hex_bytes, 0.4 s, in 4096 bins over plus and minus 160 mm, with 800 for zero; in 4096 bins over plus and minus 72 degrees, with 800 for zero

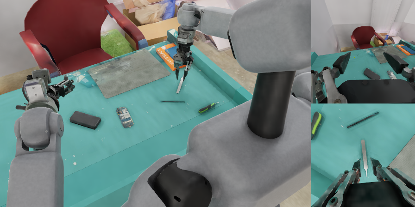R 118 837 985, -6 98 -17, -95 0 30, 29. L -336 573 672, -25 28 93, 96 -1 26, 88. Camera 877, 0 71 70, 100 0 0

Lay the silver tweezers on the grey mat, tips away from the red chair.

7F07EC8878007FF7FFAE7800800800800800800000
